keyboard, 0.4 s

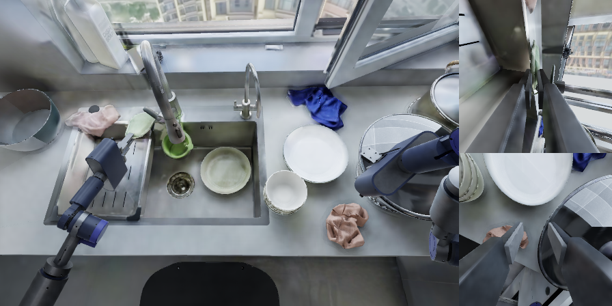R 328 600 211, 4 98 21, 78 -16 61, 33. L -359 725 395, 25 30 92, 8 -95 29, 7. Camera 965, -3 91 42, 100 3 0

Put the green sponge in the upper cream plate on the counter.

L> d20 r16 s40 k1 e5 j1 x7
